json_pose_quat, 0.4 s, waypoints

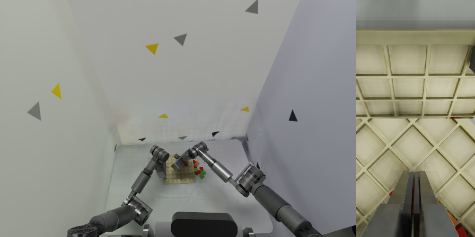R 579 94 28, 27 32 -91, 77 -64 1, 1. L 511 177 18, 2 -14 -99, 99 10 0, 80. Camera -55 51 1262, 64 3 -76, 4 -100 -1
{"right": {"position": [0.579, 0.094, 0.028], "rotation": [0.088, -0.883, -0.417, -0.195], "gripper": 0.001}, "left": {"position": [0.511, 0.177, 0.018], "rotation": [0.052, 0.669, 0.740, -0.046], "gripper": 0.080}}

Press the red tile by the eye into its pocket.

{"right": {"position": [0.578, 0.095, 0.022], "rotation": [0.087, -0.883, -0.418, -0.195], "gripper": 0.002}}
